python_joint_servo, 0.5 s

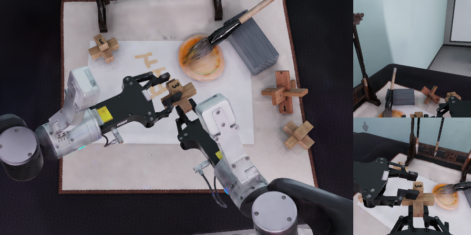R joints 18 42 -63 -127 50 21 -44, 388 -16 145, 81 44 -40, 47 -88 0, 18. L joints -60 59 96 -108 -61 -11 -4, 417 19 176, 47 -85 -24, -88 -48 -2, 33. Camera 143 -5 860, 31 1 -95, -3 -100 -2
right.servo_j([0.312, 0.737, -1.092, -2.215, 0.868, 0.361, -0.770])
right.gripper.move(0.018)
left.servo_j([-1.053, 1.035, 1.667, -1.892, -1.060, -0.186, -0.069])
left.gripper.move(0.033)

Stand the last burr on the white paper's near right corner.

right.gripper.move(0.000)
left.servo_j([-1.053, 0.979, 1.664, -1.856, -1.062, -0.175, -0.054])
left.gripper.move(0.000)
